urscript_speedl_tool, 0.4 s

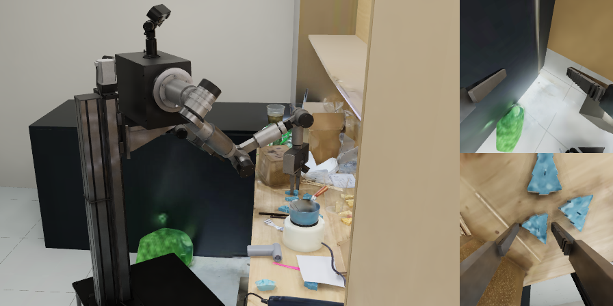R 256 831 1856, 0 100 1, -48 0 -88, 50. L -64 938 2506, 61 69 39, 54 0 -84, 92. Base. Head -39 39. Camera 852, 0 34 94, 100 0 0

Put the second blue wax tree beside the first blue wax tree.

speedl(in_tool([0.029, 0.006, -0.095, -0.03, 0.10, 0.58]), a=5) # right
rq_move(84) # right
speedl(in_tool([0.000, 0.000, 0.000, 0.00, 0.00, 0.00]), a=5) # left
rq_move(0) # left
set_base([0.000, 0.000, 0.000])
set_head([0.00, 0.00])
